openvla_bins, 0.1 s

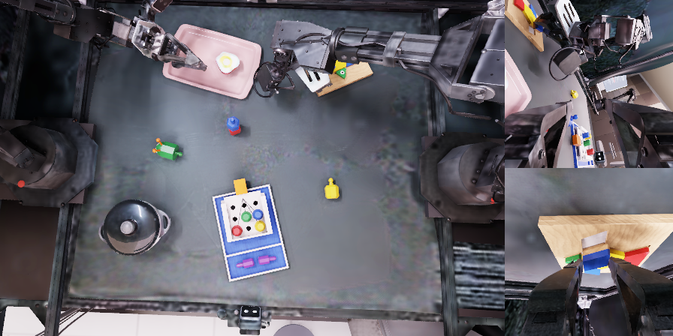R 168 -240 711, 47 -6 88, -40 -90 15, 25. L -110 -214 623, 93 37 -6, -13 16 -98, 37. Camera 708, 0 -15 -99

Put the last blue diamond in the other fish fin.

128 128 128 128 128 128 53 128 128 128 128 128 128 140
